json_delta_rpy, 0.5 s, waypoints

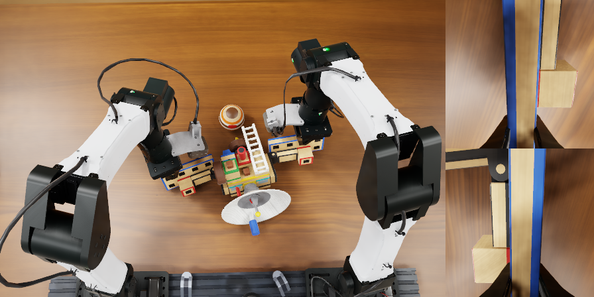R 318 -157 85, -25 4 -97, 96 9 -25, 16. L 249 143 69, -24 -19 -95, -90 -32 30, 16. Camera 33 30 903, 31 0 -95, -2 -100 0

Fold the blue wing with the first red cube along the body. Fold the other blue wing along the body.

{"right": {"position": {"x": 3.6, "y": 10.9, "z": -13.3}, "rotation": {"roll": 5.2, "pitch": 3.2, "yaw": 10.9}, "grip": 0.33}, "left": {"position": {"x": 9.7, "y": 3.7, "z": 3.1}, "rotation": {"roll": -3.0, "pitch": -1.4, "yaw": -11.0}, "grip": 0.33}}
